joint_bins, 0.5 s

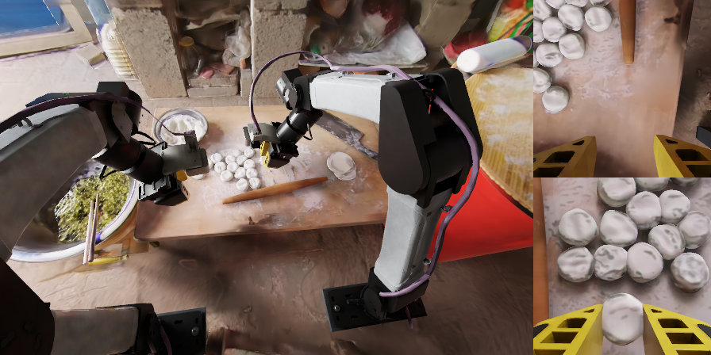R joints 16 119 85 -51 -29 -79, 364 -44 47, -7 48 -87, 99 10 -2, 23. L joints -2 87 63 -62 24 79, 266 151 117, 5 -42 -91, -99 -13 1, 38. Camera 3 40 587, 49 -12 -86, -14 -99 6

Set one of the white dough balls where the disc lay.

129 120 118 135 130 139 60 128 128 128 128 128 128 105
